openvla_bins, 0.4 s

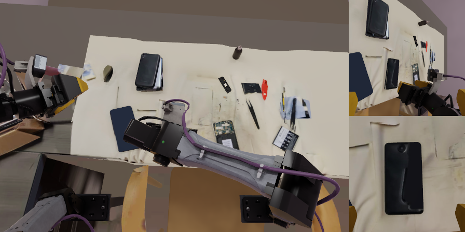R -8 49 739, 7 -15 99, 99 13 -5, 92. L -240 -55 592, 70 -26 67, 62 -25 -74, 92. Camera 823, 0 -30 -95

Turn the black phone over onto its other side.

127 123 148 127 129 128 255 128 128 128 128 128 128 255
